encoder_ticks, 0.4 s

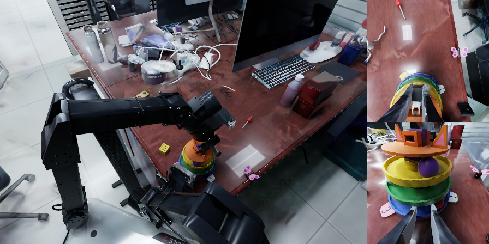R joints 76 128 76 -41 76 94, 246 25 21, 94 -24 -26, -25 -97 0, 25. L joints -42 104 88 -41 0 3, 346 -14 115, 37 -36 -86, -70 -71 0, 18. Camera -43 -61 654, 61 24 -75, 36 -93 0
2914,3505,2914,1577,2913,3120,25,1565,3231,3049,1583,2045,2086,18

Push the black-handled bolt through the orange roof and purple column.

2913,3507,2914,1577,2872,3121,24,1561,3230,3054,1563,2034,2081,0
